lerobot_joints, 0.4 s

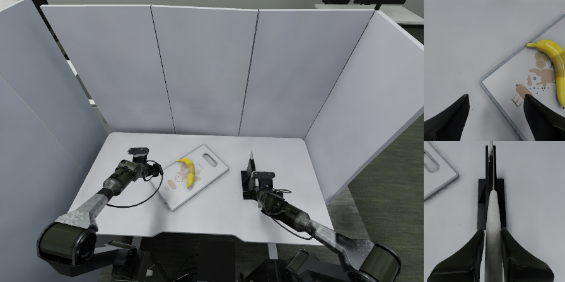R joints 45 71 -36 -44 40 71, 263 -185 157, 63 0 -78, 3 -100 2, 19. L joints -7 74 -46 12 34 -21, 320 286 167, 53 6 -85, 9 -100 -1, 65. Camera -127 -16 912, 65 4 -76, 7 -100 0
{"right_j1.pos": 44.8, "right_j2.pos": 70.7, "right_j3.pos": -36.2, "right_j4.pos": -44.2, "right_j5.pos": 39.9, "right_j6.pos": 70.8, "right_grip.pos": 19, "left_j1.pos": -7.0, "left_j2.pos": 73.6, "left_j3.pos": -46.1, "left_j4.pos": 11.9, "left_j5.pos": 34.4, "left_j6.pos": -20.8, "left_grip.pos": 65}

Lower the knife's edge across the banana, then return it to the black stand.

{"right_j1.pos": 45.0, "right_j2.pos": 72.3, "right_j3.pos": -34.1, "right_j4.pos": -47.8, "right_j5.pos": 37.2, "right_j6.pos": 75.8, "right_grip.pos": 0, "left_j1.pos": -7.0, "left_j2.pos": 73.6, "left_j3.pos": -46.1, "left_j4.pos": 11.9, "left_j5.pos": 34.4, "left_j6.pos": -20.8, "left_grip.pos": 66}
